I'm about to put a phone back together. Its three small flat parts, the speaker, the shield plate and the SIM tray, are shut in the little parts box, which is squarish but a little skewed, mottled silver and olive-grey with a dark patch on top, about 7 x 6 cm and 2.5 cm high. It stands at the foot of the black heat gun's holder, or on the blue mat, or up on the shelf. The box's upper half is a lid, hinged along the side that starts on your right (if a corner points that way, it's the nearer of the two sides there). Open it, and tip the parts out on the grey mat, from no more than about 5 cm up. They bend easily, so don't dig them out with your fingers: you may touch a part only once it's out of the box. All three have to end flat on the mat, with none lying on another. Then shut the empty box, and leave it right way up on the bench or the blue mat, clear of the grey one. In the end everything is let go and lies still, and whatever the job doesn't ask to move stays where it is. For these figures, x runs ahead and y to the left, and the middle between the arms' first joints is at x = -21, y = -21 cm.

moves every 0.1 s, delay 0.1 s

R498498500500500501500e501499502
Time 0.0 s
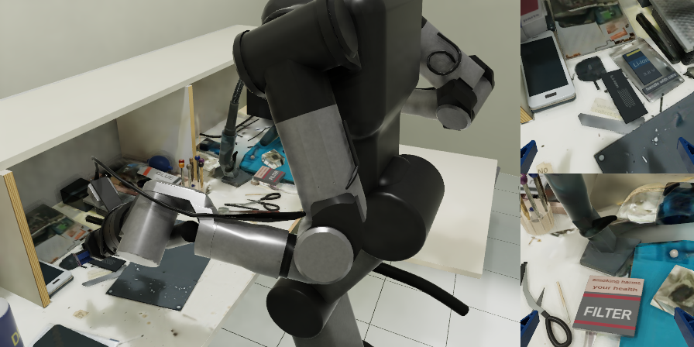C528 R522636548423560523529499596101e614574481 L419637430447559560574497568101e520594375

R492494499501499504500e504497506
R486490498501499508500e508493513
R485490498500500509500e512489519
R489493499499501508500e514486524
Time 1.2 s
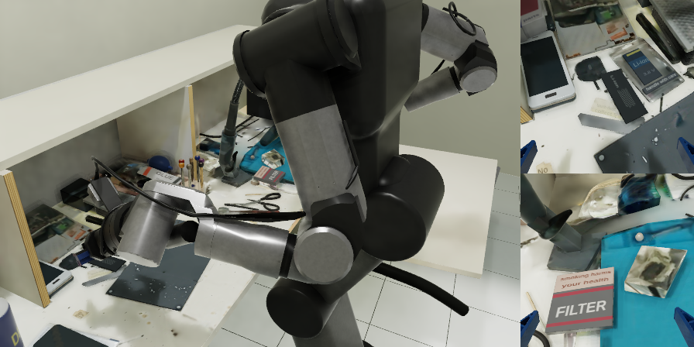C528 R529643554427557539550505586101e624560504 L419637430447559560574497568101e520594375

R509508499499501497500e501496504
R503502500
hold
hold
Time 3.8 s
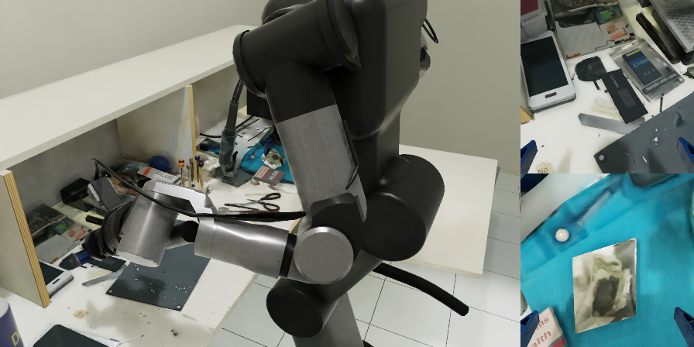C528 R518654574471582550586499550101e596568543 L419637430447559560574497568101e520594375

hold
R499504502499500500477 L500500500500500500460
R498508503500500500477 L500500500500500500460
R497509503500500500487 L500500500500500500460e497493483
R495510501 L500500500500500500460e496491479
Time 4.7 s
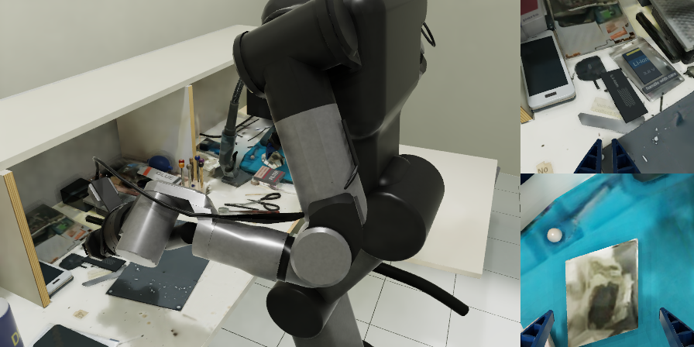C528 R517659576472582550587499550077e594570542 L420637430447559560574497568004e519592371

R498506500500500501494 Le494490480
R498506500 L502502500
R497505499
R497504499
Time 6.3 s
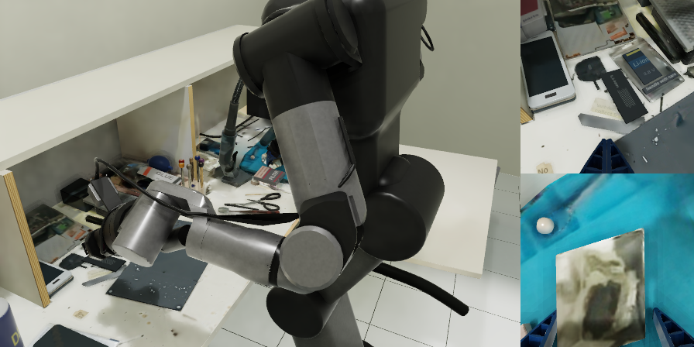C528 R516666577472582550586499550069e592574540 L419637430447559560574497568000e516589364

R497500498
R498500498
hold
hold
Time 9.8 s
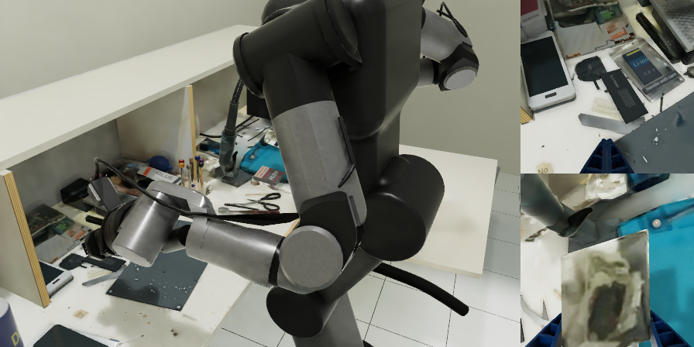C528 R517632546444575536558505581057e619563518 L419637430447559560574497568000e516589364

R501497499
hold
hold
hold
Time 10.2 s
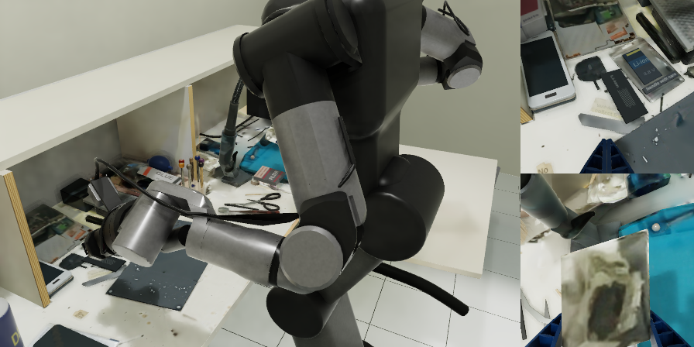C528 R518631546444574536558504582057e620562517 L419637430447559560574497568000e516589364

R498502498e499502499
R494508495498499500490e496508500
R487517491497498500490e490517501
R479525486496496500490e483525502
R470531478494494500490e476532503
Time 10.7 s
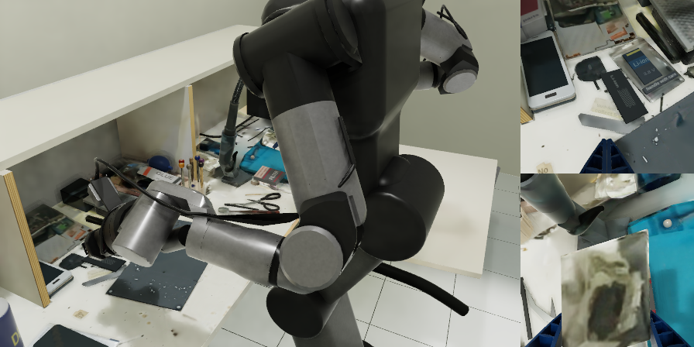C528 R514635543443575533556506583057e617566517 L419637430447559560574497568000e516589364

R461534469493492500490e468536504
R453535460493489500490e460538506
R446534451494485500490e453538507
R442530443495481500490e446535507
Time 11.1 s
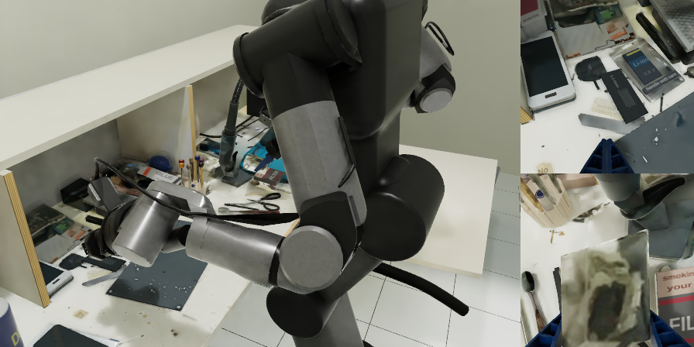C528 R499649530440578518544514589057e604580519 L419637430447559560574497568000e516589364

R440525436497479499490e440531507
R442520433499477499490e436526506
R446515433501475500490e435519505
R453512438504475500490e437512504
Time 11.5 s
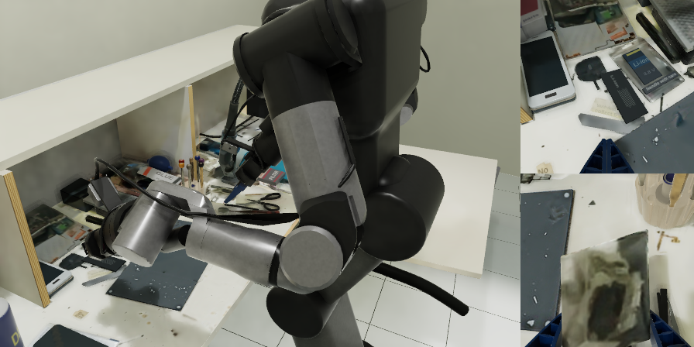C528 R476660505439579497516516597057e581591522 L419637430447559560574497568000e516589364

R459509444507475500490e439507502
R466506452508477500490e443502501
R474505462508480500490e451498500
R480504472508483500490e460496499
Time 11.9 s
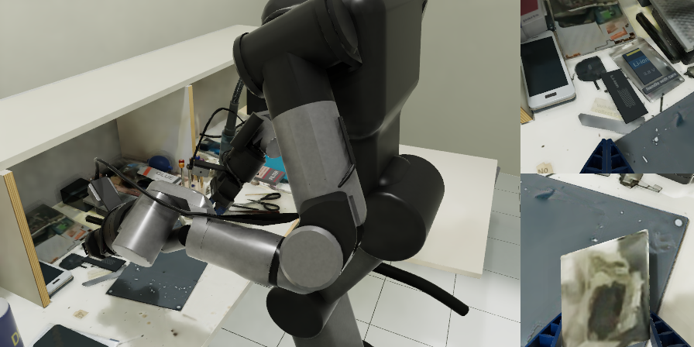C528 R461664484443581484483507598057e559594523 L419637430447559560574497568000e516589364

R486503481507487500490e470496498
R491502489505492500490e481497498
R496501495502497500490e492499499
hold
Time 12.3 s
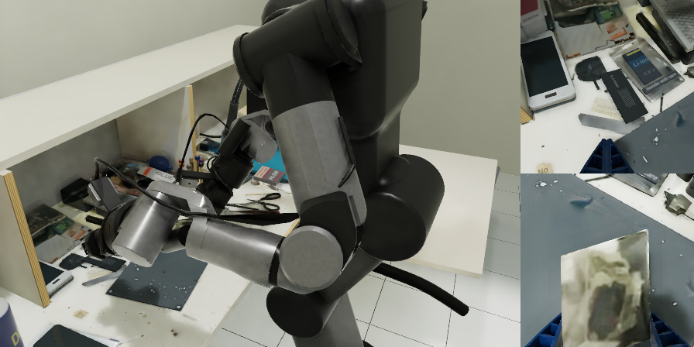C528 R456665478446582482469500595057e549593523 L419637430447559560574497568000e516589364

hold
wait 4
R500506500
R500512500
R501510501
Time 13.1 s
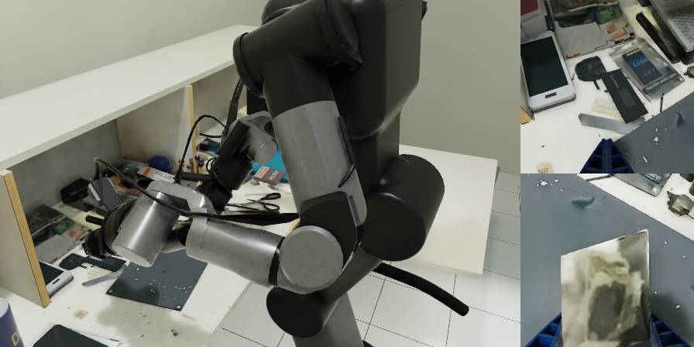C528 R456667477446582482469500595057e548593522 L419637430447559560574497568000e516589364

R501510501
R500512500
R501510500
R501504500500500501514
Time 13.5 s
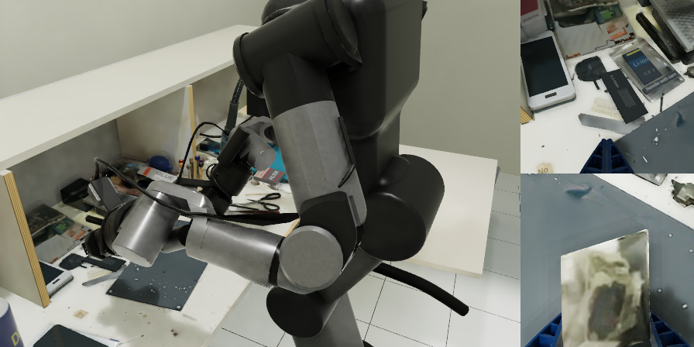C528 R456670478446582482469500595057e548593521 L419637430447559560574497568000e516589364

R500500500500500501509
R501501500500500500507
hold
hold
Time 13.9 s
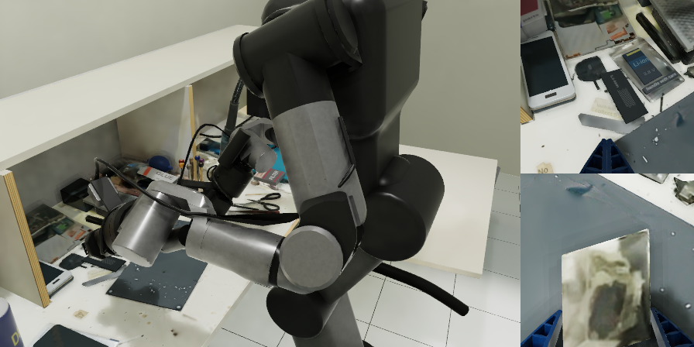C528 R456671477445582482468500595065e549594521 L419637430447559560574497568000e516589364

hold
R501500501498500506500
R501500501496500513500
R505504503495500514500
R505505502494500514500
R504505503495501514500
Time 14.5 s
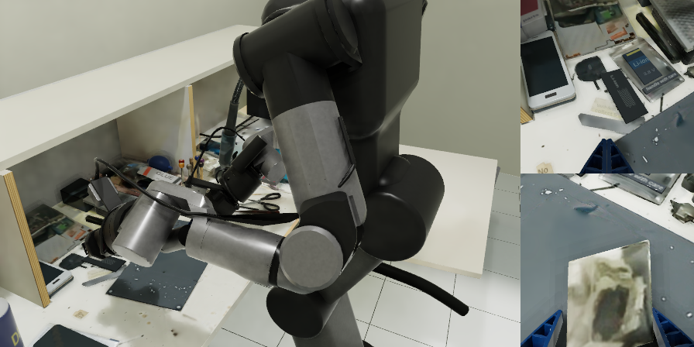C528 R455670476429567476467499594065e558595519 L419637430447559560574497568000e516589364

R505505504495501513500
R504504501494501513500
R503503502494501513500
R504504501497501507460
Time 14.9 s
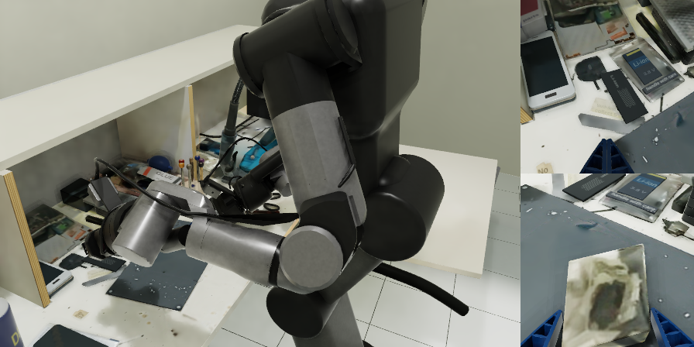C528 R455670477418551472467499595065e565597514 L419637430447559560574497568000e516589364

R503504502499501502460
R500501500500500500460
R500501500500500500460
R500501500500500500460
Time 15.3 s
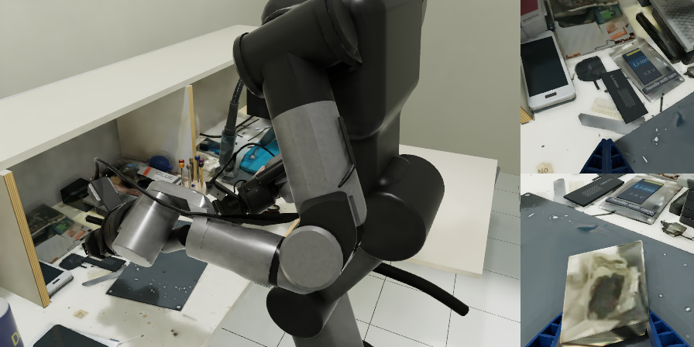C528 R456671477416547472468500595056e567598511 L419637430447559560574497568000e516589364

R501496504
R501491507
R501487509
R500486508
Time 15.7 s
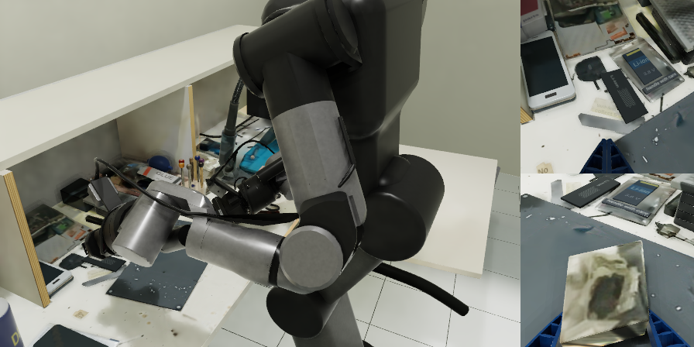C528 R457669479416547472469500595056e568597513 L419637430447559560574497568000e516589364

R500486508
R499486508
R499486508
R499485509
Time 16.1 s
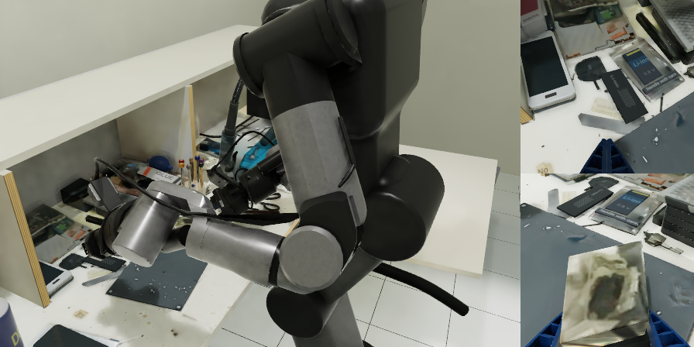C528 R457664482416547472469500595056e570595518 L419637430447559560574497568000e516589364

R500486508
R500486508
R500491504
R499496502
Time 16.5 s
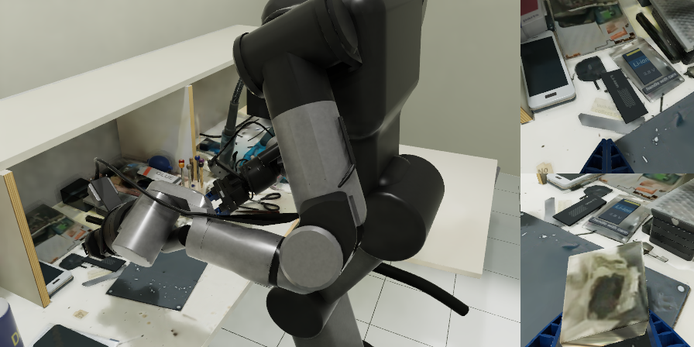C528 R457659485416547472469500595056e571593523 L419637430447559560574497568000e516589364

hold
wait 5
L502501502501501500500e500500500
L506505509501504500500e498501501
L511511519501508499500e495503503
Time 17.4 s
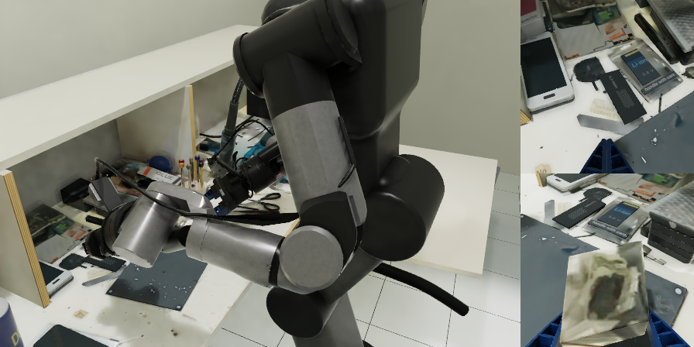C528 R457659486416547472468500595056e571593523 L420638431448559561575497566000e516589364

L516514529502512499500e492504505
L522516535503515499500e491505505
L527518539504517500500e490505506
L529518541504518501500e489506507
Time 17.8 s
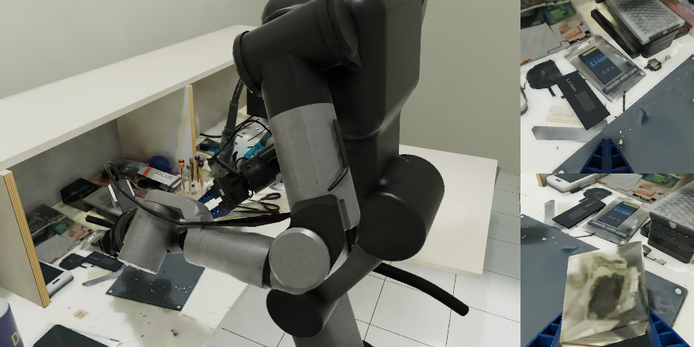C528 R457659486416547472468500595056e571593523 L428644442460557572586495552000e513590366

L531516541505518501500e488506508
L532514540506518502500e487506508
L533513537506517502500e487505508
L531512534505516503500e488505508
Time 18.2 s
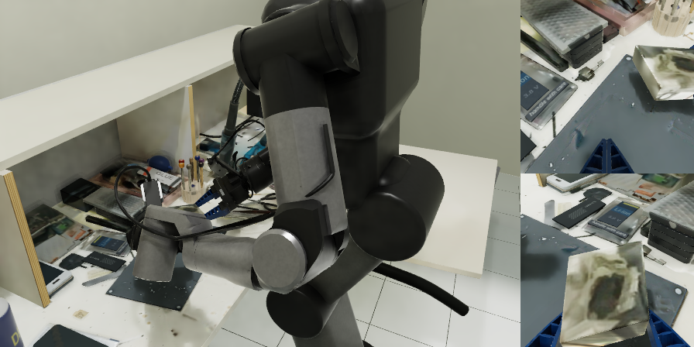C528 R457659486416547472468500595056e571593523 L441650458479551583596495527000e509592369

L528510529505514503500e489504507
L524507524505512503500e490504506
L519506518504509503500e492503505
L514504514503507502500e494502504
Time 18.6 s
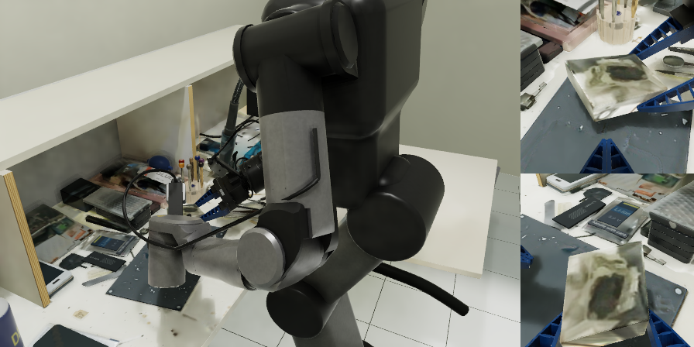C528 R457659486416547472468500595056e571593523 L453654468493544589600499508000e505594371

L508502508502504501500e496501503
L503500504e498500501
L501500502
hold
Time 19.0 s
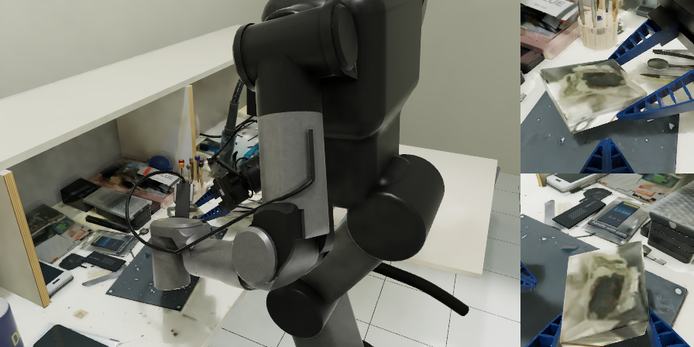C528 R457659486416547472468500595056e571593523 L456655471497542591600500503000e504594373

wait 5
L497503508
L493505516
L494503516
L496500511
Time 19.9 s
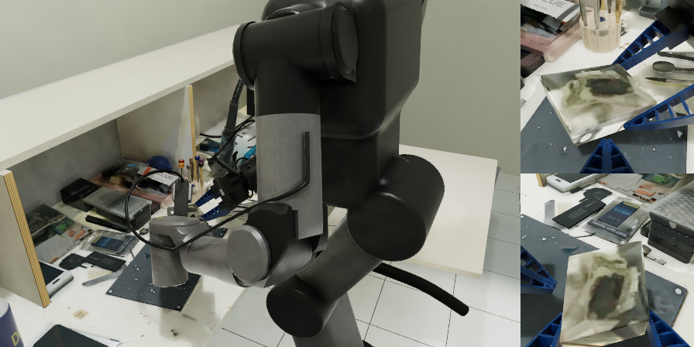C528 R457659486416547472468500595056e571593523 L454656475497542591600500503000e502595375

L498500506
L499500504
L499497502
L499494502
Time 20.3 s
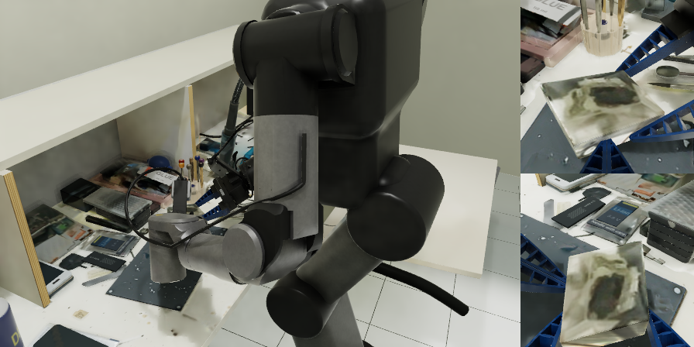C528 R457659486416547472468500595056e571593524 L453657477497542591600500503000e500596377

L499488503
L499486503e495496492
L498484505e493496492
L498483507
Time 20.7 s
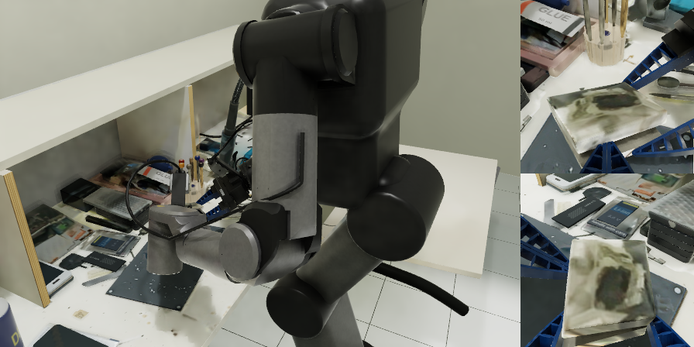C528 R457659486416547472468500595056e571593524 L453652478497542591600499504000e499595375

L500487501
L503493493
L505506489
L504515491
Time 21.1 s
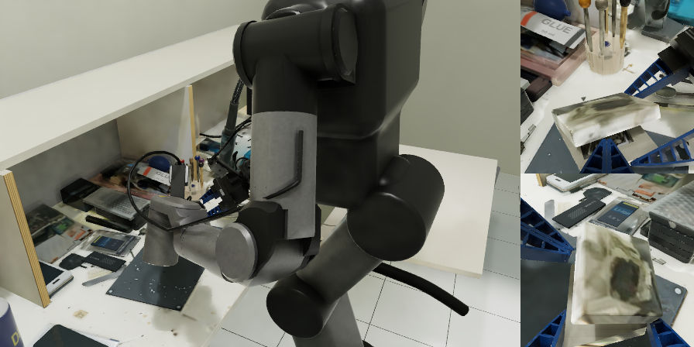C528 R457659486416547472468500595056e571593524 L453648478497542591600500503000e499594373

L500514501
L496507511
L493494517
L492486516
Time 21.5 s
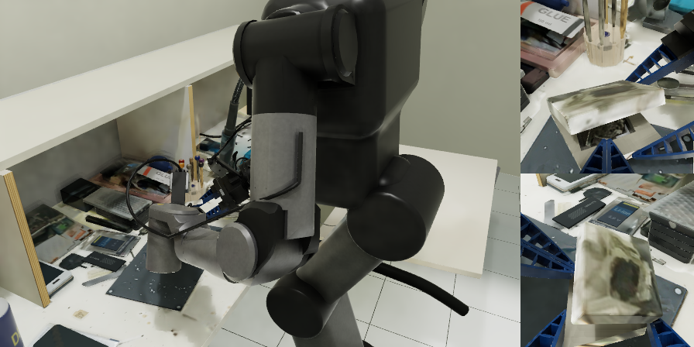C528 R457659486416547472468500595056e571593523 L452652479497542591600500504000e498595375

L492482517
L492484518
L492488519
L492491520
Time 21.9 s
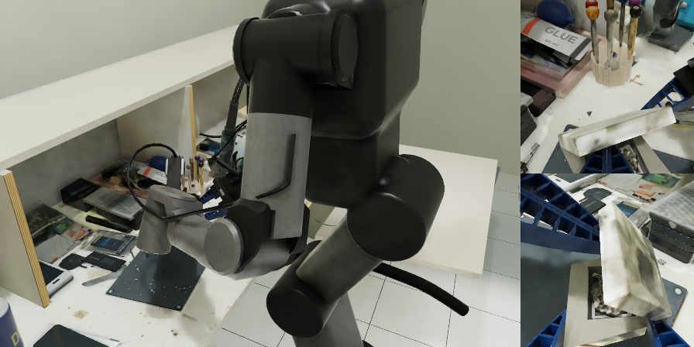C528 R457659486416547472468500595056e571593523 L449646486497542591600499504000e494596378

L493495519
L493498518
L496500510
L499499504
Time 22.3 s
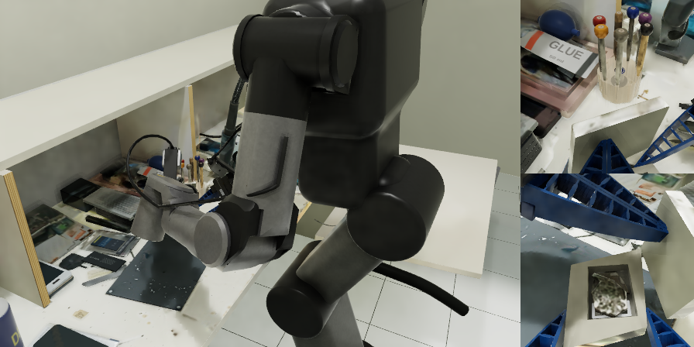C528 R457659486416547472468500595056e571593523 L447645493497542591600500503000e490596382

L500491494
L501481487
L501477482
L501478481
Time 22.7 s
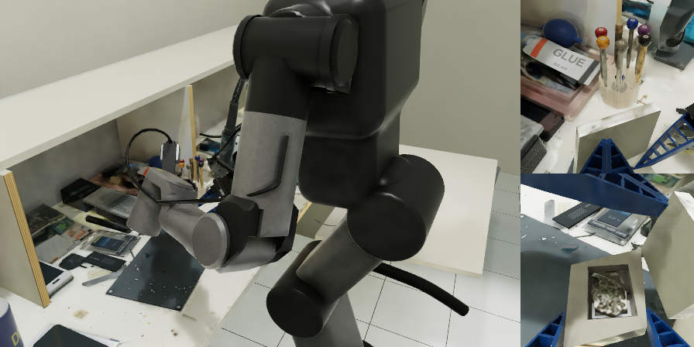C528 R457659486416547472468500595056e571593523 L446639490497542591600500503000e490595379

L501488488
L500497494
L501501498
hold
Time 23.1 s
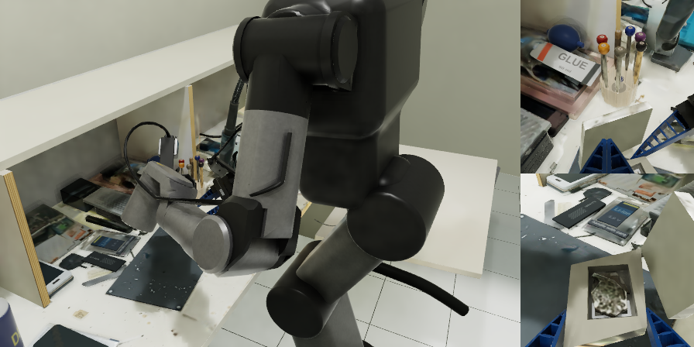C528 R457659486416547472468500595056e571593523 L446635487497542591600500503000e491594374

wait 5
R500500500508496502490 L500497495
R500500500515492505490 L501495489
R500499499530483511490 L500495487
R500500500542477515490 L501497488
R501501501545475516490 L501498488
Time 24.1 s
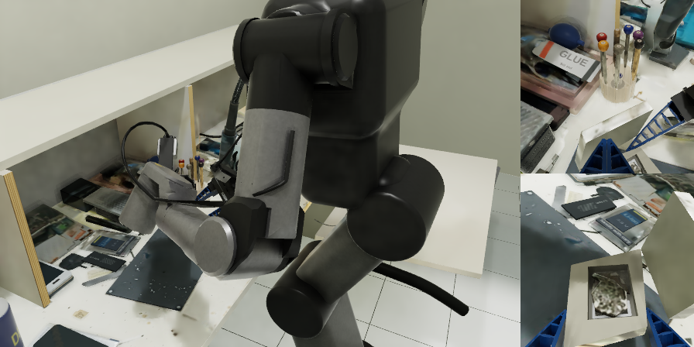C528 R457658485416546473454466582056e571593524 L447633483497542591600500503000e492592371

R501502502545475515490 L501499487
R501502503545475515490 L501501486
R500502503545475515490 L502502485
R501502503526485509490 L502502490
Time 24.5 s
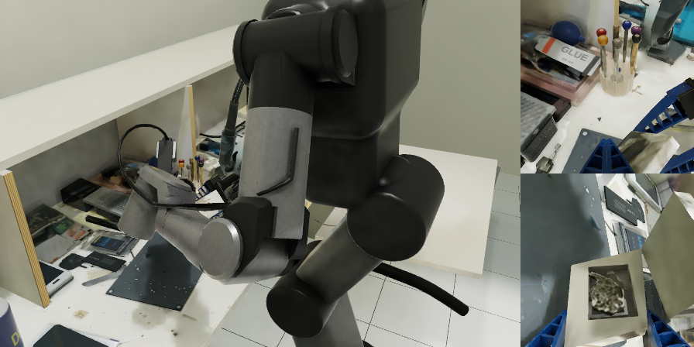C528 R457658485416546472448418522056e570592525 L447633478497542591600500503000e493591368

R501502503527485509490 L501502491
R500502503540479513490 L500503490
R500501502533482511490 L499505488499501500500
R498499500521488507490 L499505488
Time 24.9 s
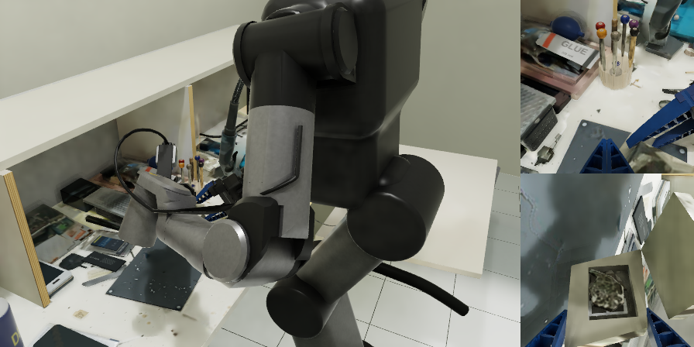C528 R457658485416546472462413469056e568591528 L448634474497542591600500503000e495590366

R497500497515492505490 L498505487498502500500
R496499494514492505490 L498506485497503500500
R494500492511494504490 L496505485497503500500
R491499491508496503490 L495505487498503500500
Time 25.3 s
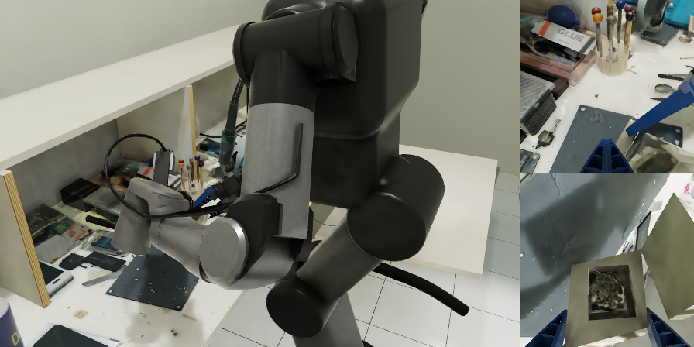C528 R456658483416547472473420447056e564590530 L447636468501545590600500499000e494588363

R493499494505497502490 L496503492
R492500494505497501490 L496503492499502501500
R491501493506497501490 L497504490498503501500
R492499493504498502490 L496503492
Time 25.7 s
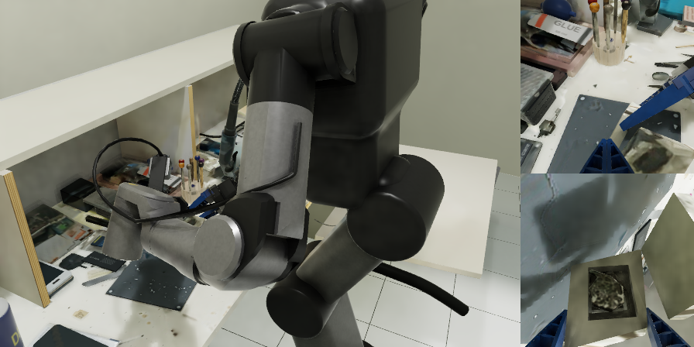C528 R453658480416547472477424440056e559590530 L446637464504546589600500495000e492587362

R492499494505498502490 L496502493499502500500
R491501493507497501490 L496503492498503500500
R492499493505497501490 L496503493
R491499493505497501490 L496502493499502500500
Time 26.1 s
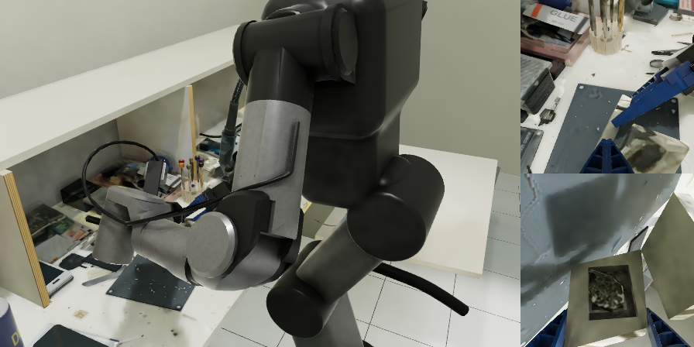C528 R450658476417547472481427434056e554590529 L445639461507549587600500492000e490586362

R490501493506497501490 L496504490498503500500
R491499494505497502490 L495503492
R493499494505497502490 L496502493499501501500
R493501494506497502490 L497503492499502500500
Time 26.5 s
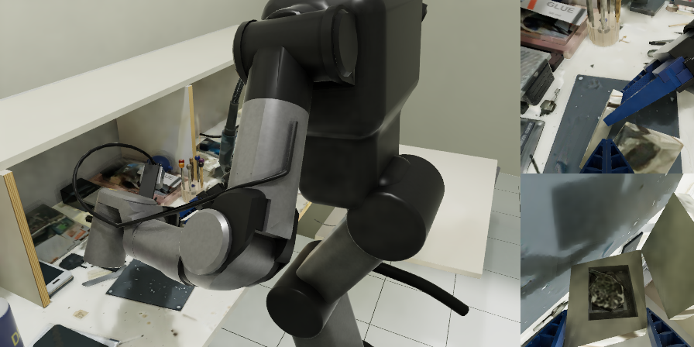C528 R447657473417548472485431429056e549590529 L444640457509550586599500489000e488585361

R492500493506497501490 L497504491498502500500
R492500495506497501490 L496503493498502501500
R492499495506497502490 L496502494
R494500495506497502490 L496502494499502500500
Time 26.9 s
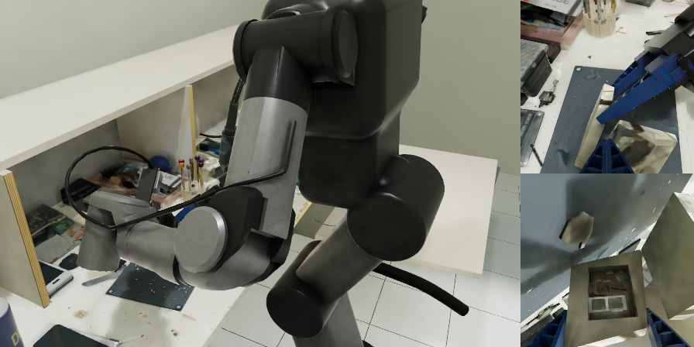C528 R444657470417549472489437423056e544589528 L443641454511552585599500486000e486584361

R495500495505498501490 L497502494
R496500498504499501490e487495501 L497501497
R496499498505498501490e485493502 L498501497499501500500
R496499497506496502490 L498501497
